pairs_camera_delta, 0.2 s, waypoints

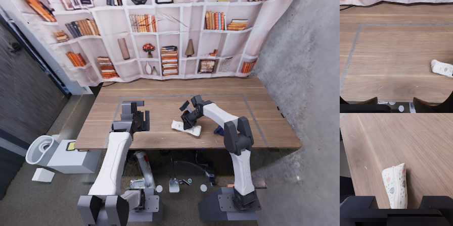R 108 100 913, -61 45 65, 44 -49 75, 22. L -161 76 733, 0 -9 100, 100 -1 0, 73. Camera 822, -2 -62 -78

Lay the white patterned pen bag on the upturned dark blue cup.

R: position x=+38 y=-27 z=-60 rotation rx=+2.6 ry=+1.5 rz=+3.2 grip=-11 | L: position x=+0 y=+0 z=+0 rotation rx=-0.1 ry=+0.0 rz=+0.0
